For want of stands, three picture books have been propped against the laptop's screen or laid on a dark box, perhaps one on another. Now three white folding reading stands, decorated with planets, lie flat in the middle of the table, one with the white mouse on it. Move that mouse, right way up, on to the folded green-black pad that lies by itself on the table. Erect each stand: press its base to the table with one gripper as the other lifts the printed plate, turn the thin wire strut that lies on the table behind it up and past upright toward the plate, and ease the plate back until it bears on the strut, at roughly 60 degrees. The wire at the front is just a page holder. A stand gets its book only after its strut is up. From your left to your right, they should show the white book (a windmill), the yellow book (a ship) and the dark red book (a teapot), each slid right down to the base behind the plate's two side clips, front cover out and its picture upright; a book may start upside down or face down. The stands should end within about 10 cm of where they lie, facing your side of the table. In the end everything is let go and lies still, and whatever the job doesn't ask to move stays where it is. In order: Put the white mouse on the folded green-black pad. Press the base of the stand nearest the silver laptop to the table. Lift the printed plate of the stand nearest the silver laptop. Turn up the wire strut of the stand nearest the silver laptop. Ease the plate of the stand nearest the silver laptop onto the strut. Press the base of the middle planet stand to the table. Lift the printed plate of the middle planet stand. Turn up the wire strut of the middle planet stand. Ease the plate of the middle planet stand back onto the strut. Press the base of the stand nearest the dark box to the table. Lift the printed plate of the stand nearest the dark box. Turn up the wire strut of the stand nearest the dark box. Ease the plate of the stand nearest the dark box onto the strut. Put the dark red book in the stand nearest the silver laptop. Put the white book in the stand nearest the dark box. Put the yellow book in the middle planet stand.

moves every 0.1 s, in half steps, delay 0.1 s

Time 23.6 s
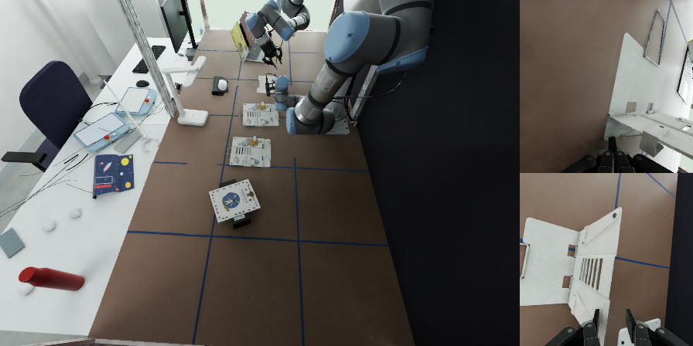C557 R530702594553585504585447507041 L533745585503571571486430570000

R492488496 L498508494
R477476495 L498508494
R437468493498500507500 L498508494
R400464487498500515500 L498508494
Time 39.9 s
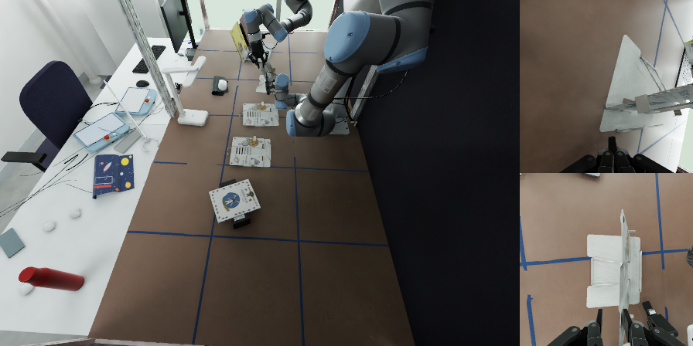C557 R502710600521598496597479485032 L533742584503571570486431571000

R496424501 L496492493
R492426500 L496496493
R492444500 L496498495
R494464500 L496500495
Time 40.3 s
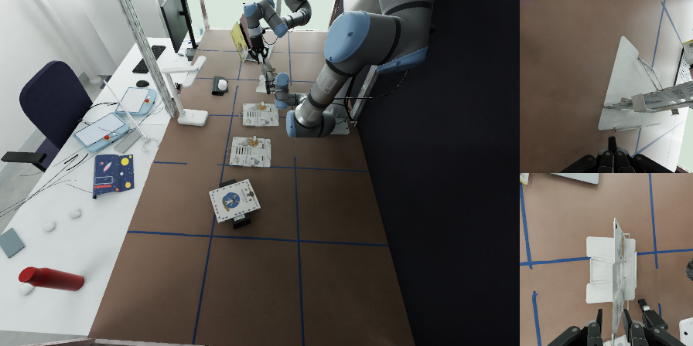C557 R502702600521598497597479485032 L533740584503571570486431571000

R496478499 L496502495
R498488501 L497502497
R498494501 L497502497
R498496501
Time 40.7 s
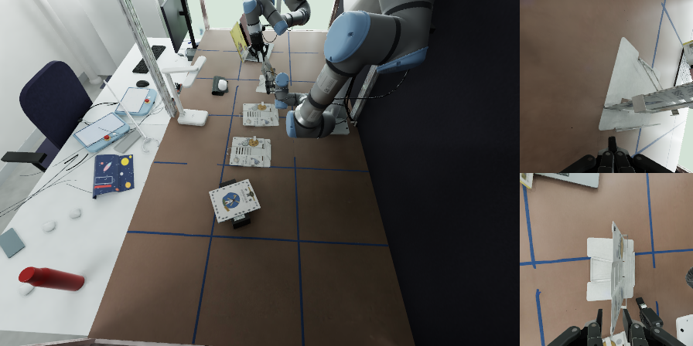C557 R502699600521598497597479485032 L533740584503571570486431571000

hold
hold
hold
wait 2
R500502500500500500468 L501480496502500499540
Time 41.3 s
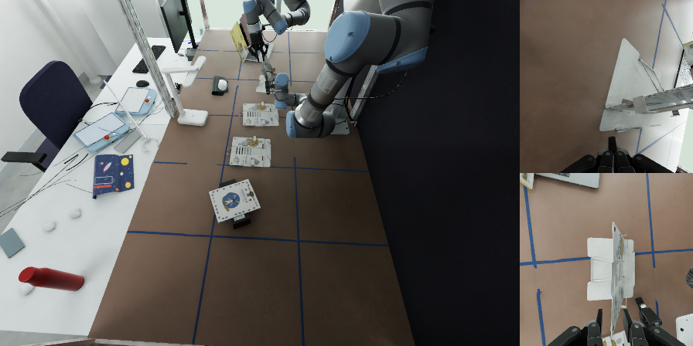C557 R501698600521598496597479485032 L533740583503571570486431571000

R500502500500500500468 L499462490502500499540
R500502500500500500468 L485432467496492495540
L474408445488484489540
R507506487502492506480 L452422412473466475528
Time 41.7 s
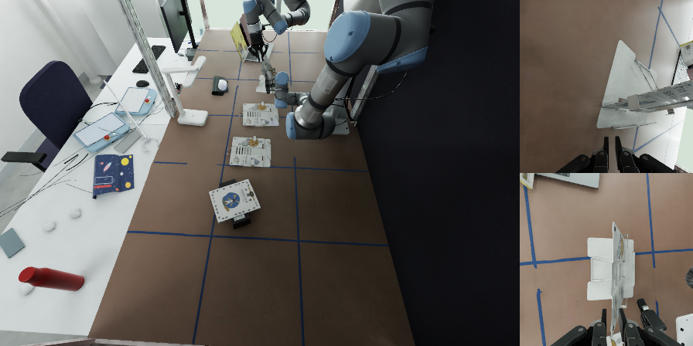C557 R501698600521598496597479485021 L533738583503571570485431571013

R511512476504484511495 L435442386461450462513
R522524449507464521500 L423468367450438453500
R532532427510450531500 L415486357443430446500
R542542401511432543500 L412496352440424443500
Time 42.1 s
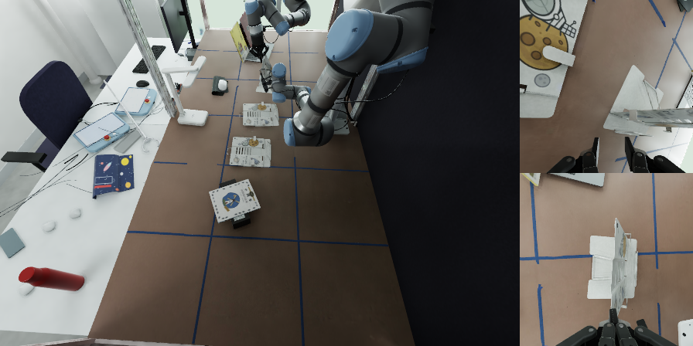C557 R502700597517599499598483491000 L525729570502580559463445575040

R548548380514420550500 L408502348440422441500
R552552366513410555500 L408504348438420442500
R556554359514406557500 L408504348437420440500
R557554354514404558500 L410502348437420440500
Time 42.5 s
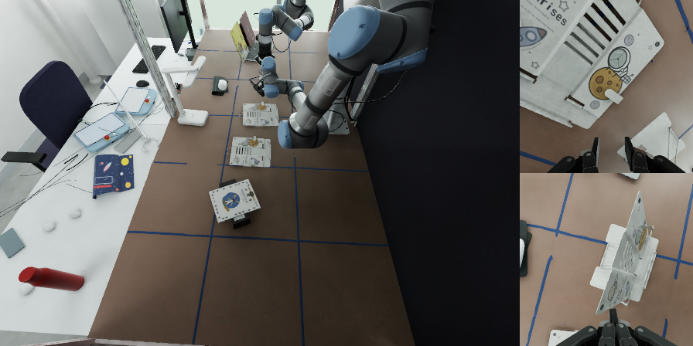C557 R508706585496600507598502522000 L514730552507592538430477568040

R558554352514402558500 L410498352437420440500
R561554353515402560500 L410500352437420440500
R561556353515402560500 L410500352438420442500
R563556352515402560500 L410500359440422443500
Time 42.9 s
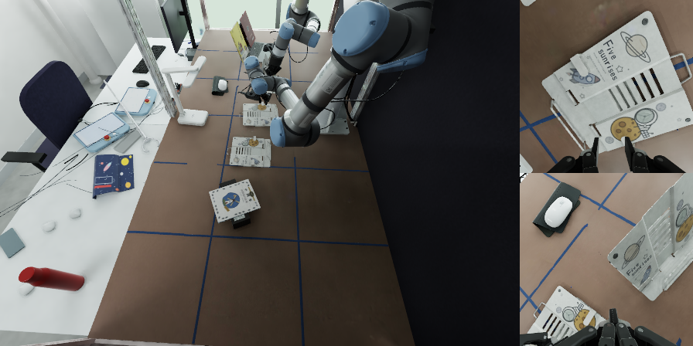C557 R514713567469595506578521559000 L503730533522596518410513542040

R563556354517402560500 L411502362443424445500
R565556354517402560500 L407516391455440456500
R565556354517402560500 L403528419466454466500
R565556360516406558500 L413534450479472479500
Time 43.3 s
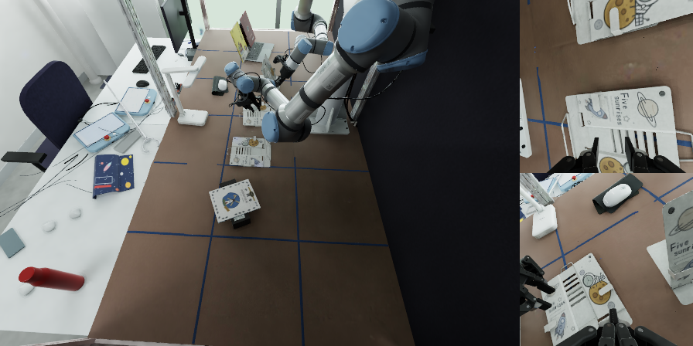C557 R521720549446584493540532586000 L492732517540591505409540508040

R563554365516410558500 L424536471488484489500
R551556381514422550500 L447526485494492494500
R538558394512432544500 L467518494
R518558423508454531500 L481508500
